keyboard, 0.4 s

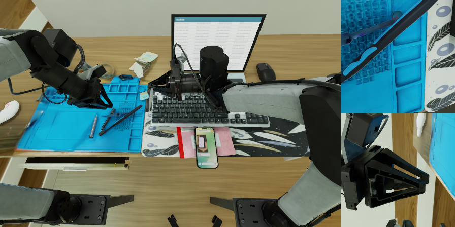R -60 381 290, -99 12 4, 12 99 -1, 5. L -214 426 246, 42 91 -1, 91 -42 -3, 23. Camera 551, -1 89 45, 100 1 0

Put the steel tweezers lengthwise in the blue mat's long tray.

R> x5 L> d35 r24 s2 l10
